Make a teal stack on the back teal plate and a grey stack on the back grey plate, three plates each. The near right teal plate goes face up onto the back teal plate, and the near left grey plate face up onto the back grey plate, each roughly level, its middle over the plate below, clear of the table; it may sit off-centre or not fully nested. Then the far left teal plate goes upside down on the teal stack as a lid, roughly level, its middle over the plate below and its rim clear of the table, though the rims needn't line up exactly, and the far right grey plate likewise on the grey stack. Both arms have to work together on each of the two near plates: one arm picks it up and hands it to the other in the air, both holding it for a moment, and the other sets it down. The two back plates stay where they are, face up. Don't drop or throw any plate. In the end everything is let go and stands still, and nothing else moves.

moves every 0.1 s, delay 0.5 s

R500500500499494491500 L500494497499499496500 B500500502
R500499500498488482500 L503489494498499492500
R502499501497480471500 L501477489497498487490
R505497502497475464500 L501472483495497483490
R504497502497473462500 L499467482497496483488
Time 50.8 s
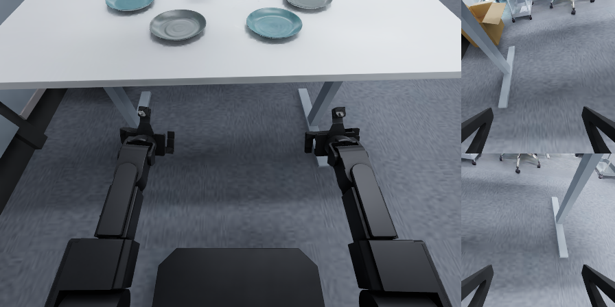C560 R573634347507557582599487500100e581606230 L438634347490556582599517501099e432606230

R503493505498473462500 L501466483497497483494
R501492506498473463500 L504468483497497482490
R501491506498473463500 L504468484497496482493
R501492505498478470500 L503468488496496482489
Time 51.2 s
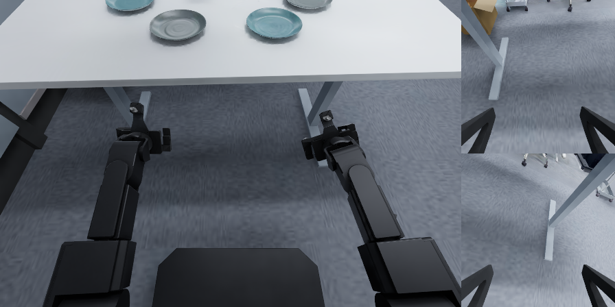C560 R573636345508558581584453526100e590602232 L437629343497564577600500504089e432606229

R500492505499483476500 L504464495496497481493
R500485500501487487500 L504460503498496482489
R500478496501489497500 L504454510500496482493
R507464490502486499487 L506456507498497481490e494495527
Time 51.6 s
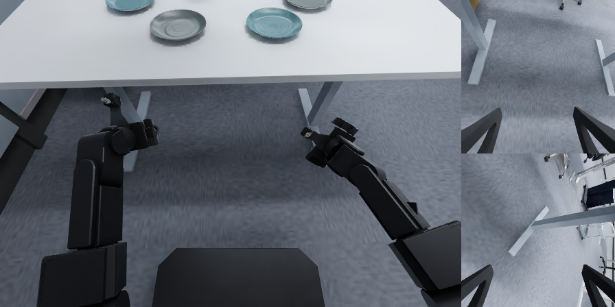C560 R573636345508558581532422553100e605593239 L437617336511569571596475510076e434607228

R507457485502482499487 L503459506498496482493e486493526
R509453481502480498485 L500459505498498486489
R506456479502480499492 L500458505498498485493
R505456479502481499486 L501456506498497483490e450478520
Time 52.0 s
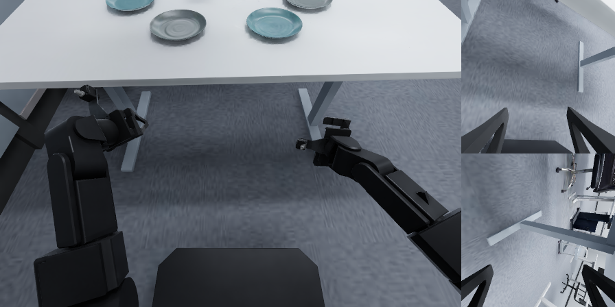C560 R573633345503558581505419558100e615585243 L438606333526571565585452519061e435607232

R505457479501481498491 L496460502496498487493e443474517
R506456480502481498486 L498461503497499488489
R508453482502481499492 L503460504498499485493
R508456484502483499487 L503468503499499489493
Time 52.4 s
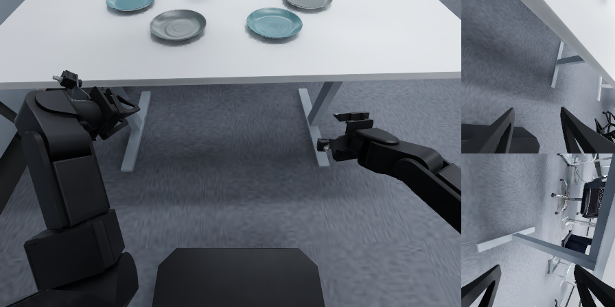C560 R574616339480556580489417555077e628571240 L440593335543565562564429529047e430603241

R508458487503484498491 L500477502500499494500e481485510
R505466492503488498495 L503485501500501496500e483488505
R506466493503489498491 L499491501
R504463489503486499491 L502492501
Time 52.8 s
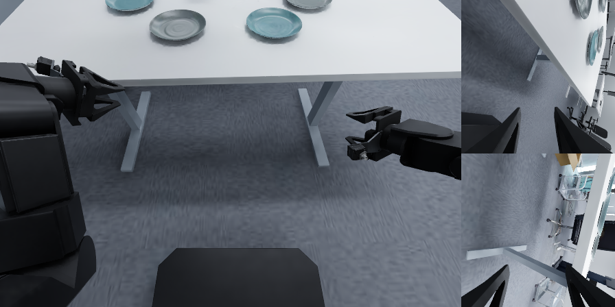C560 R575602329457557570474418551058e638554236 L439579335556558559544419538033e415596248

R507466493503489498500 L504495500
R508469495503491498492 L503495500e485490499
R504473494503491499492 L503495500e482488498
R506476494502492498500 L497497498500500503500
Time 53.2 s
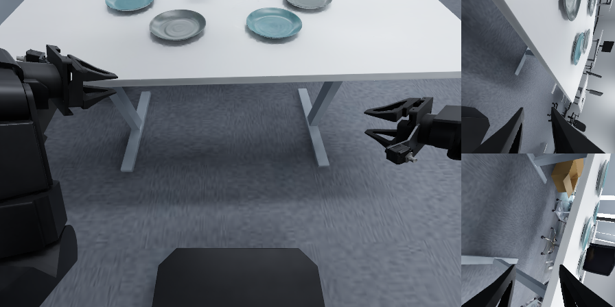C560 R576590323443556560465417544044e644540233 L438574336558556559538417540030e409592250

R505478497502494498500 L503498500
R503480499503495499500 L502498501
R503483499503496499496 L502498501e484489496
R504486499502497498500 L502498500e482487495
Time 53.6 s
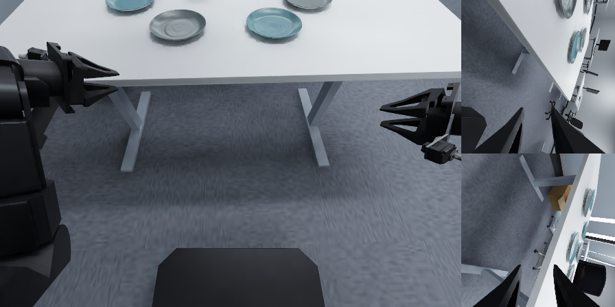C560 R577580318434555550459417537030e646530231 L439573336558555559539417539030e407590250

R503486499502497498500 L492501499500499504500
R503485500503497499500
R503486500503496499500
R504488500502497498500 Le490493497
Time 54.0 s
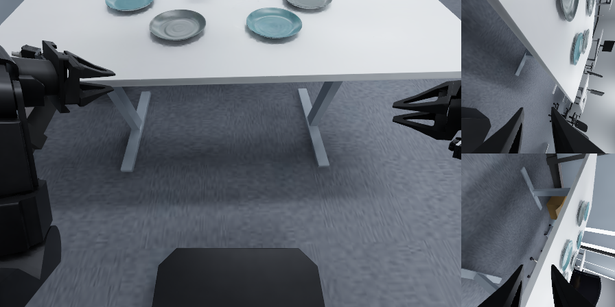C560 R578575316429555545456416533029e647525229 L441572336562552559536415538030e404589250

R504490502 Le491493497
R504492503 L496503499
R504493503 L501503499
R503494503 L502503499
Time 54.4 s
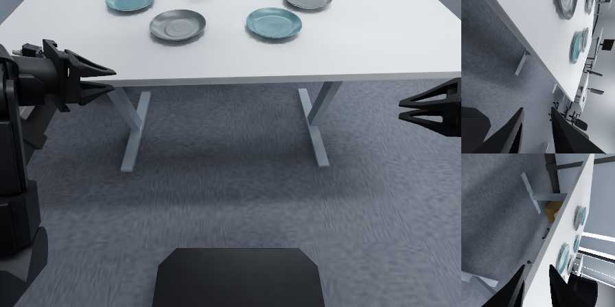C560 R578572315427554541454416530026e647523229 L439572336559555559539416539030e401586249

R503494503 L502502499
R503494503
R503495502
R502497501
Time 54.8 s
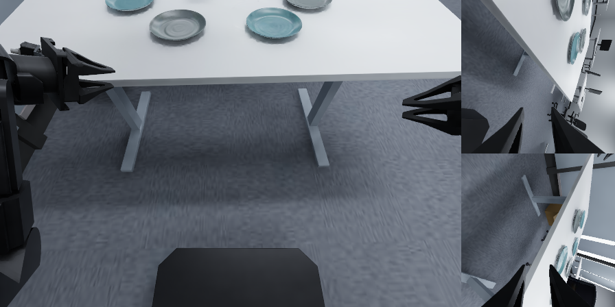C560 R578571314427555540454416529026e647522229 L439572336559554560538416538030e399585249

hold
hold
hold
Le488490497
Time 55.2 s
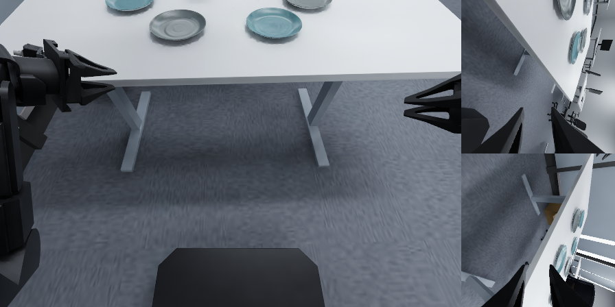C560 R579570315427555541453416528026e647522228 L439572336559554560538416539030e399585248

Le477481494
L494501500499499503500e472475492
Le473473493
L497501501e472470493
L493501502500498503500e470465492
L493501502500497502500e469462492
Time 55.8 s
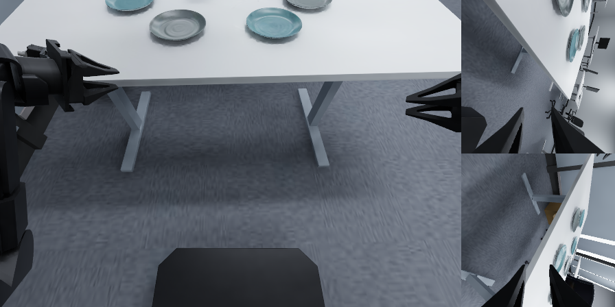C560 R579569315427555541453416528026e647522228 L439572336559554560538416538030e396582247

L496500501e471460493
L497498502e472458495
L498497502e477462494
L495498501e484469493
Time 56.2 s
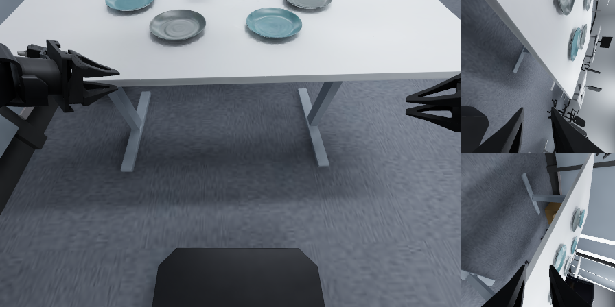C560 R579569315427555541453416528026e647521228 L440573335560555559539416538030e387574245

Le491477493
L502499497e492477494
R499500498 L501499496498499498500e492476493
R499502498497501501500 L500499496498499498500e492475493
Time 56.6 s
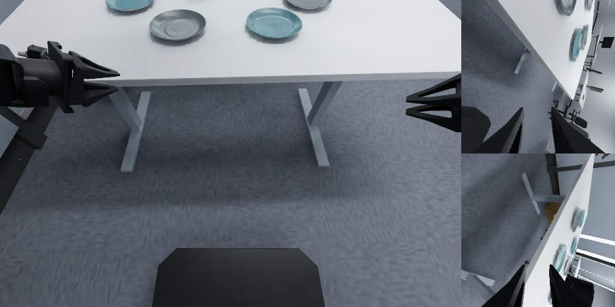C560 R579569315427555541453416528026e647521228 L440573336559556559541417538030e381565244

R499505498497501501500 L499501496497498498500e492476493
R498506498497500502500 L499501496497498498500e493476493
R497506498497500503500 L500500496498498498500e492476493
R497505498497501502500 L499498498e494478495
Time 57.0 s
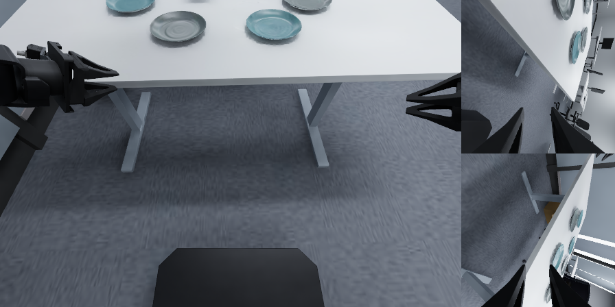C560 R579569315428555542451416525026e647521228 L439573337559555560541416536030e379562243

R498505498497501501500 L501498498e495479496
R497505497497500502500 L500498498498499498500e495479496
R498503498 L501498497e496481496
L501496499e497483497
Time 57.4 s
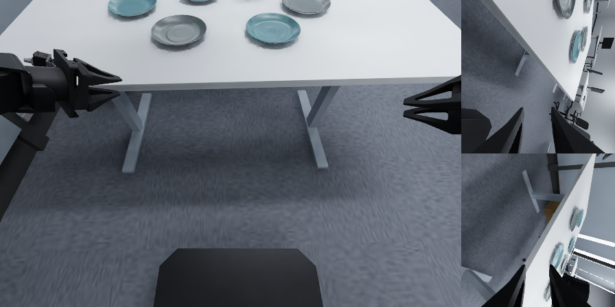C560 R578571317428555542451416525026e646521230 L437576336558555560540417538030e377560241

R500497500 L501497499e498484497
R499497499 L500497499e498484498
R499498499 L500497499e498485498
R500497500 L500496499e498485498
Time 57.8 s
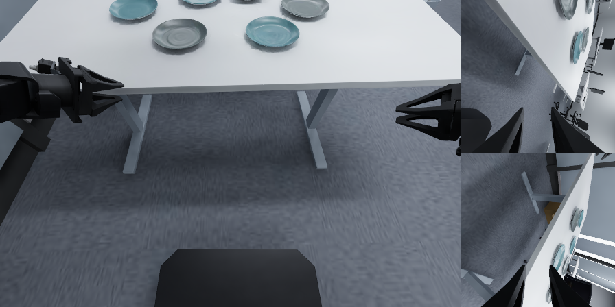C560 R580576316427555541452416527026e648524230 L440580336558555559540417538030e378559241

R500497500 L500497500e499485499
L501498500e499486499
R500498500 L500498500e499486499
R500497501 L500496500e499485499
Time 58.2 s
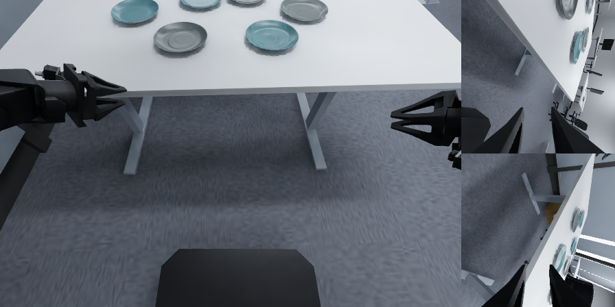C560 R581578315427555541452416527026e648525230 L441582336559555559539417539030e379558240

R500498500 L500497500e499485499
R499497500 L500498499e499486499
R501497500 L500497500e499486500
R500497500 L500497500e499485500
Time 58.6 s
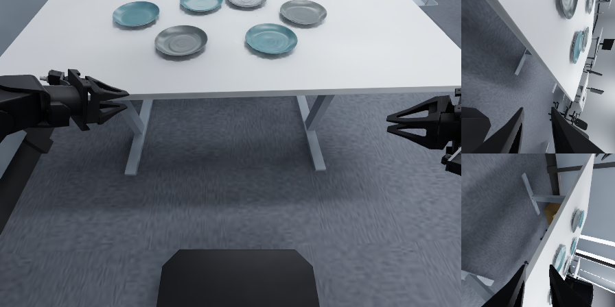C560 R581586313427555542453416527026e647532227 L441589334560555559539417538030e377562239

R500498500 L500497500e500486500
L500498499e500486500
R500497500 L500497500e500486501
R500497500 L500497500e499485501
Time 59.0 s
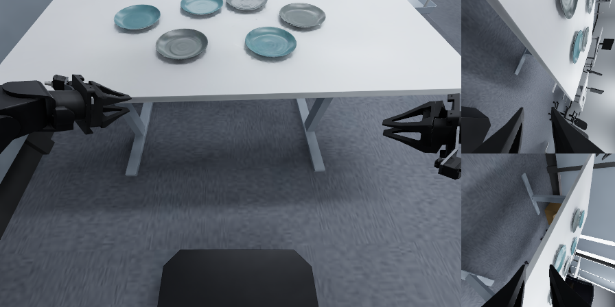C560 R581586315427555541452416527026e648531231 L441590335559555559539417539030e378559239

R500497500 L499497500e500485501
R499497500 L500497500e500486502
R500497500 L499497500e500486502
R500497500 L500496500e500486502
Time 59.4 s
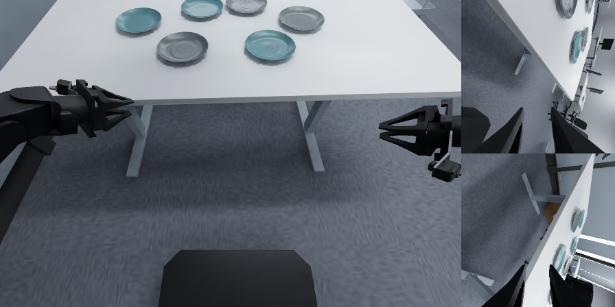C560 R576591315427555541452416527026e643535231 L437594334559555559539417539030e374560238

R500497500 L500497501e500486502
R500498499 L500497500e500486503
R500498500 L500497501e500486503
R500497500 L500496501e500486503
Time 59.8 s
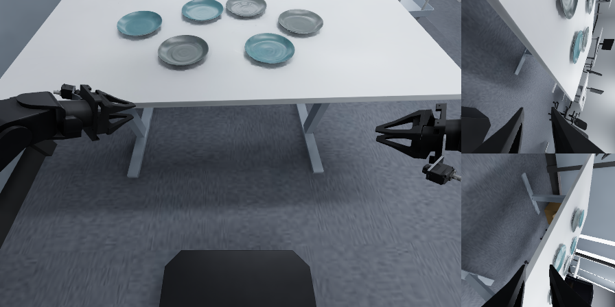C560 R578595313428555542453416528026e643538228 L438599334559555558539417539030e374561239

R500496500 L500497500e501487503
R500497500 L500495501e501486503
R500498500 L500496501e501486504
R499497500 L500497501e501486504
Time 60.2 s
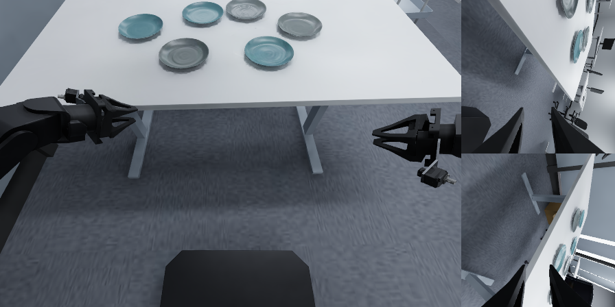C560 R581594320428555542453416528026e646536235 L442598342560555558540417538030e377557248

R501497499 L500495501e501487503
R501497500 L499494501e501487503
R500497500 L500495502e500486503
R499498500 L500497501
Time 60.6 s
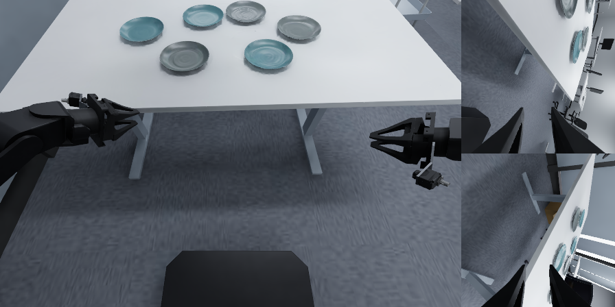C560 R579597316427555542453416527026e645538232 L440602336559555559539417539030e377557241

R499497500 L500496501
L501495503
L501496502
L501496502
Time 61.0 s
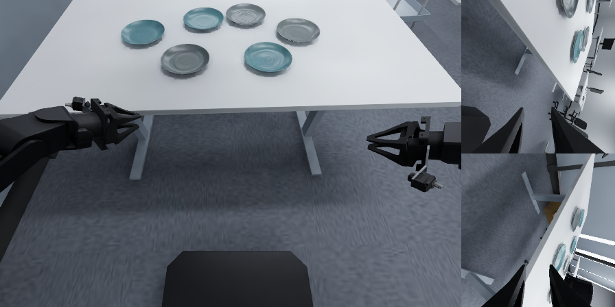C560 R582602317427555541452416527026e648541234 L442606335558555559538417540030e380559240

L501496503
L501497503
L501497502
L501498501
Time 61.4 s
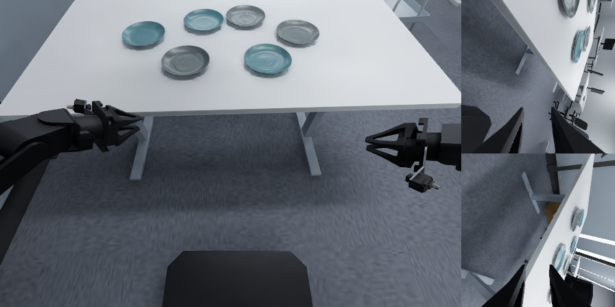C560 R578601317428555542453416528026e643541233 L438606337559556558539417540030e375558244

hold
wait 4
B505501500
B510501500
B515501500
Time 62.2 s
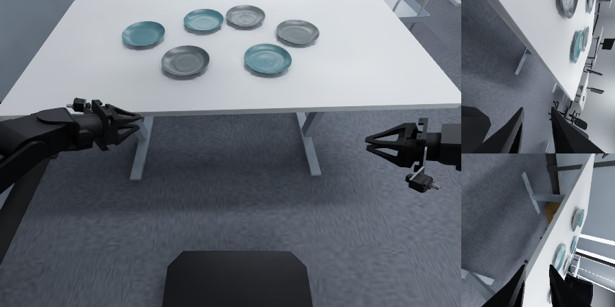C560 R578601317428555542453416527026e643541234 L438605337559555558539417539030e375558244

B519502500
B520502500
B521503500
B520503500
B520503500
B520503500
B520503500
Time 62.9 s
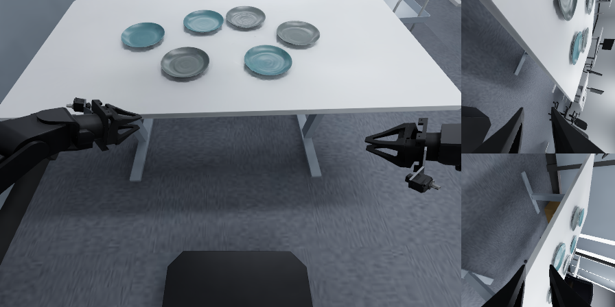C560 R581600319428555542453416527026e645540236 L441604339559555559539417539030e377557246

B520503500
B520503500
B520502500
B521502500
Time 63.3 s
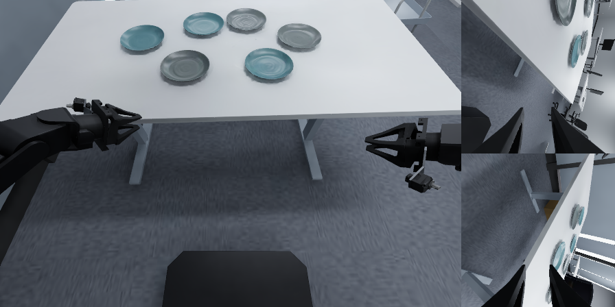C560 R579600314428555542453416528026e643539230 L440604335560555558539417539030e376556242

B521502500
B521503500
B521503500
B520503500
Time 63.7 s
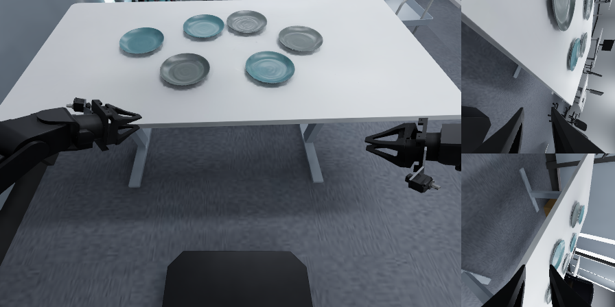C560 R580602316427555542452416527026e645542233 L441606336559555559539417539030e378559243

B520503500
B520503500
B520503500
B520503500
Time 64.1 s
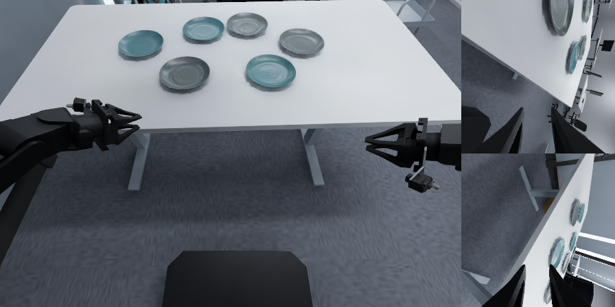C560 R577600322427555542452416527026e642540238 L437604341559555559539417539030e374557247

B520503500
B520503500
B520503500
B520503500
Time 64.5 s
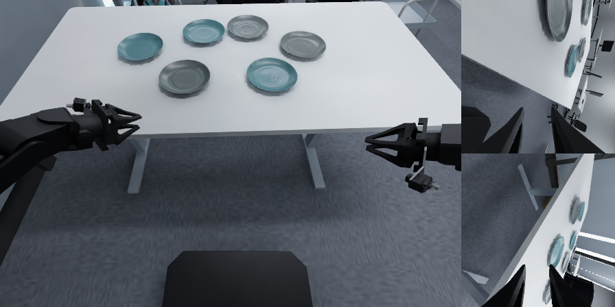C560 R580603317428555542453416527026e645542234 L440607338559555559539417539030e377559244

B520502500
B520502500
B520502500
B520503501
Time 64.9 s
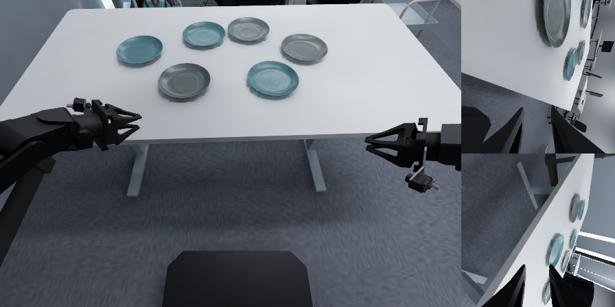C560 R579602323428555542453416528026e643542239 L439606344560555558539417539030e375559251

B521503500
B521503500
B521503500
B521503500
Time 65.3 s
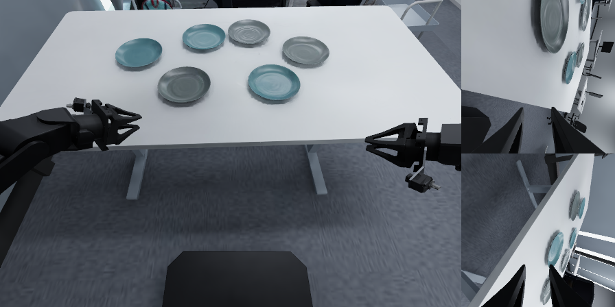C560 R579601317427555542452416527026e644541234 L439605337559555559539417539030e376558243

B520503500
B520503500
B520503500
B520503500
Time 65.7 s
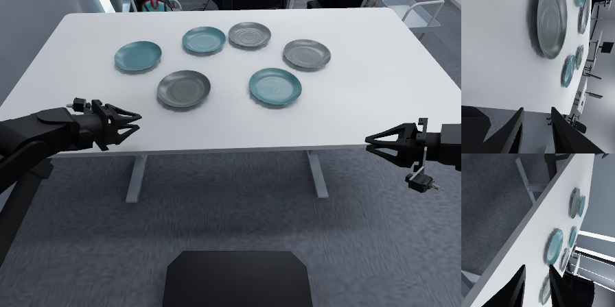C560 R580602316428555542453416528026e644542232 L440606337559555558539417539030e377559243

B520503500
B520503500
B520502500
B520502500
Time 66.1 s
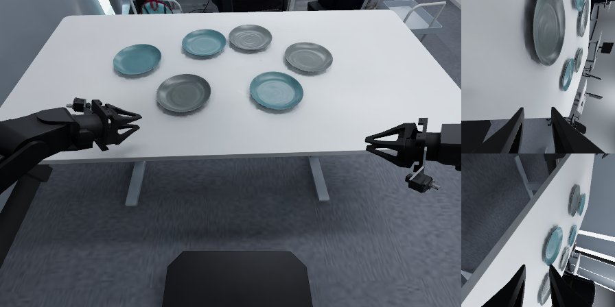C560 R579601317427555542452416527026e644541234 L440605337559555559539417539030e377558243

B520502500
B520503500
B520503500
B521503500
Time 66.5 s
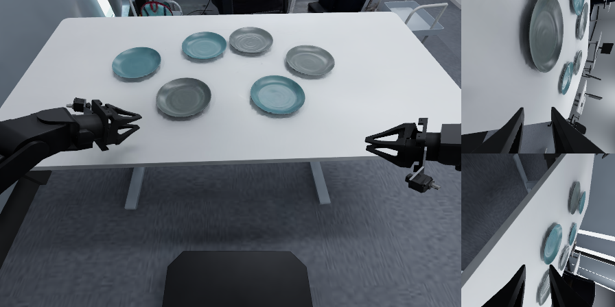C559 R581602317428555542453416528026e646542233 L442606338559555558539417539030e378558245

B521503500
B521503500
B521503500
B520503500
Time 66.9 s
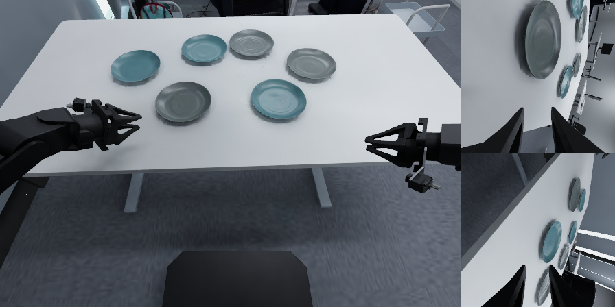C560 R583605314428555542453416528026e648545230 L444609335559555558539417539030e380561242

B520503500
B520503500
B520503500
B520502500
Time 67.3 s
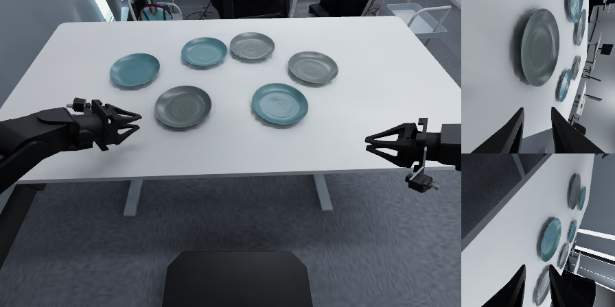C560 R580603323427555541452416527026e645543240 L440607342559555559539417539030e378560248

B520502500
B520502500
B520503500
B520503500
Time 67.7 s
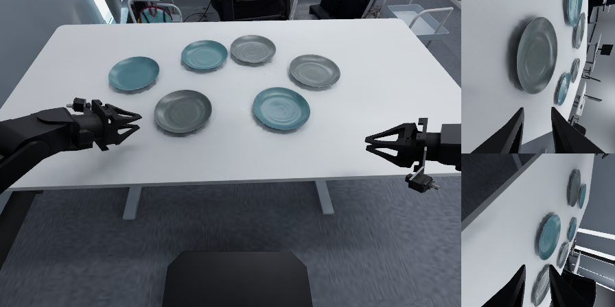C560 R577604316428555543453416528026e640544232 L437608337560555558540417539030e373560244

B520503500
B521503500
B521503500
B521503500
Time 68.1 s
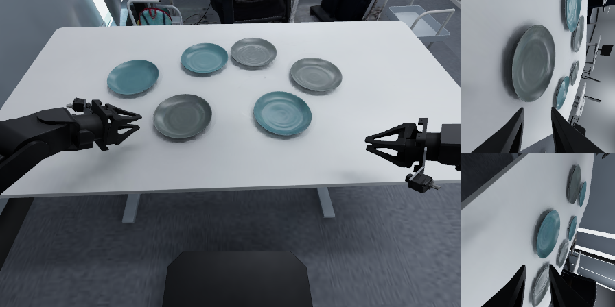C560 R580603317428555542453416528026e644542233 L441607338559555558539417539030e377559244

B520503500
B520503500
B520503500
B520503500
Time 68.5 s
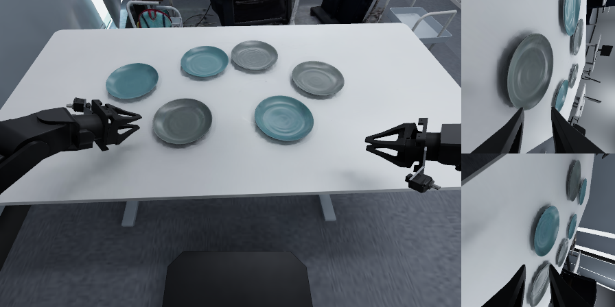C560 R577601317427555541452416527026e643541235 L437605336558555559539417539030e375558241

B520503500
B520502500
B520502500
B520502500
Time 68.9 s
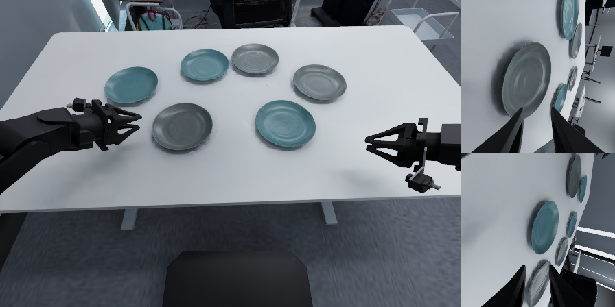C560 R579602317427555541452416527026e645542234 L439606336558555559539417539030e377559241

B521503500
B521503500
B521503500
B520503500
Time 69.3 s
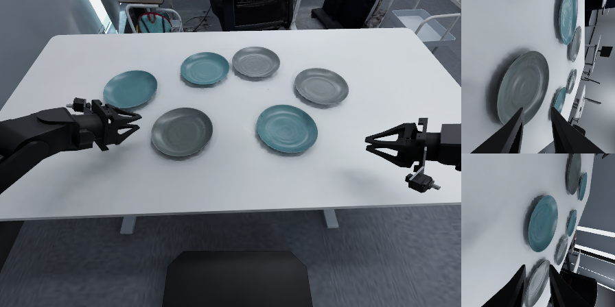C560 R579601317428555542453416527026e644541234 L440605338559555559539417539030e376558244

B520503500
B520503500
B520503500
B520503500
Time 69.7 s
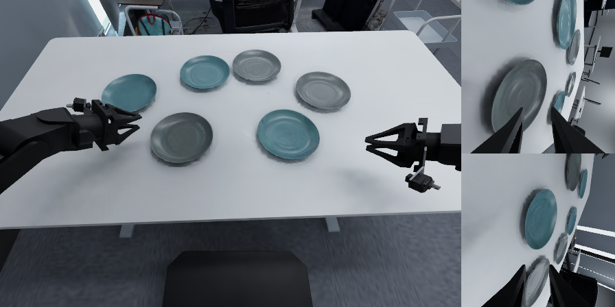C560 R579601319427555541452416527026e644541237 L439605337558555560539417540030e376558243

B520503500
B520503500
B520503500
B520502500
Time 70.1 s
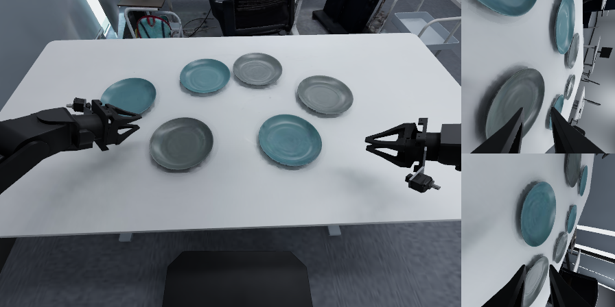C560 R578602313427555542452416527026e643541230 L438606333559555559539417539030e375558239

B520502500
B521502500
B521503500
B516503500
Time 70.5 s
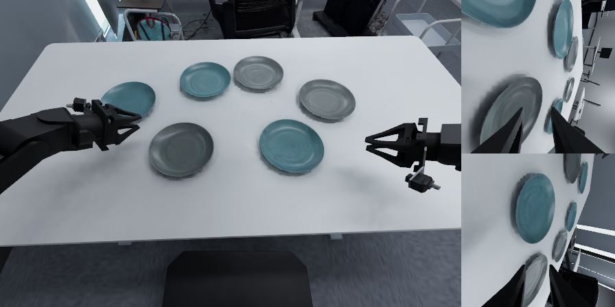C560 R580604315428555542452416527026e645543231 L441608335559555559539417539030e377560241

B510502500
B506502500
hold
hold
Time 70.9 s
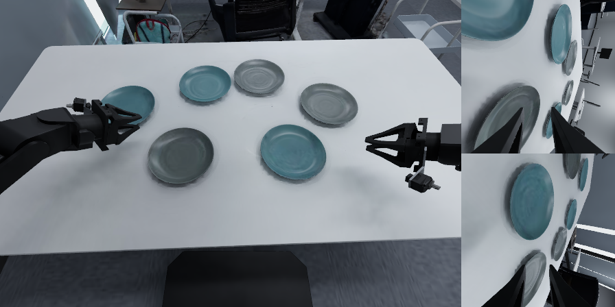C560 R585604318427555542452416527026e650543234 L446608337559555559539417539030e383560243

hold
hold
hold
R498505494
